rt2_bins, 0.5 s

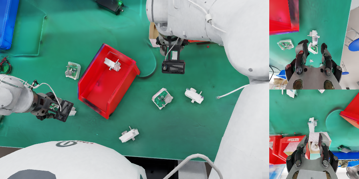R 455 -149 123, -6 3 -100, 5 100 2, 39. L 236 287 110, -4 -6 -100, -95 32 2, 41. Camera 151 -200 850, 21 24 -95, 5 -97 -23

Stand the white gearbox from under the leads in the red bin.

0 128 126 123 122 133 140 172 128 128 128 128 128 128 170
